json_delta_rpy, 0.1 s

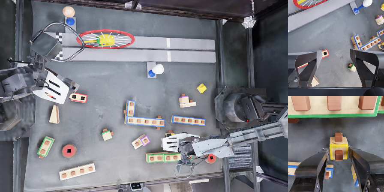R -121 -155 28, -1 0 -100, -1 100 0, 31. L 77 243 247, 19 -55 -81, -48 -78 42, 49. Camera -4 197 870, 7 -27 -96, -2 -96 27

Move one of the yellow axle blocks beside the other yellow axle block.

{"right": {"position": {"x": 1.2, "y": 1.0, "z": 0.7}, "rotation": {"roll": 0.0, "pitch": -0.4, "yaw": -0.3}, "grip": 0.67}, "left": {"grip": 0.78}}
